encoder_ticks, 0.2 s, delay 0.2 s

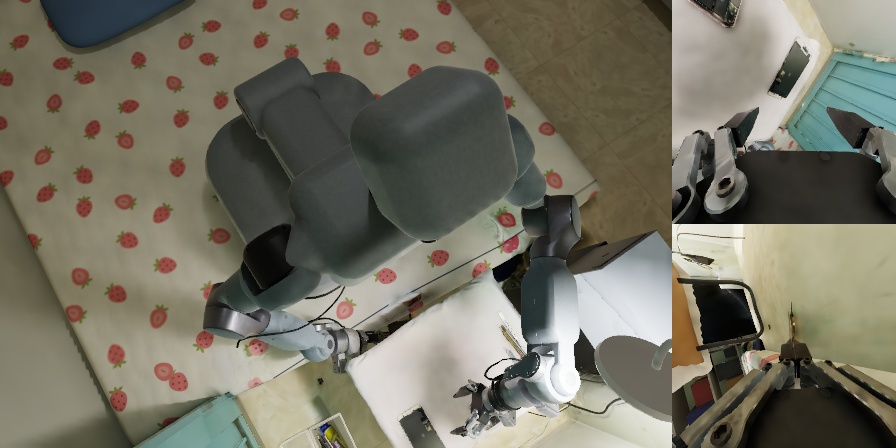R joints -69 61 -14 62 88 -20 -24, 262 -49 63, 37 75 -55, -26 -49 -84, 2. L joints 25 -65 17 -91 -152 17 -70, 472 -62 382, 7 -61 -79, 51 -66 55, 92. Camera 124 -184 1516, -19 12 -98, 54 84 0
1259,2746,1889,2751,3047,1818,1777,2,2333,1309,2241,1018,323,2241,1249,92

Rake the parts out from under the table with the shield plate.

1234,2724,1904,2779,3059,1830,1792,0,2333,1309,2241,1018,323,2241,1249,92
